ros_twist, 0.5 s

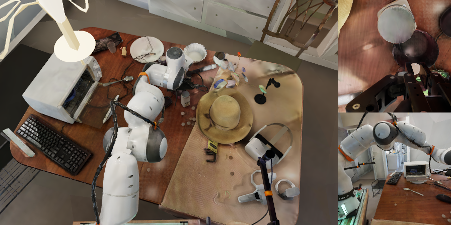R 784 -225 105, 16 -11 -98, 1 99 -11, 17. Camera 39 -172 1251, 45 1 -89, -1 -100 -1

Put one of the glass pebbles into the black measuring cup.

twist: {linear: {x: 0.000, y: 0.001, z: -0.002}, angular: {x: 0.01, y: 0.00, z: 0.01}}
gripper: {position: 0.000}
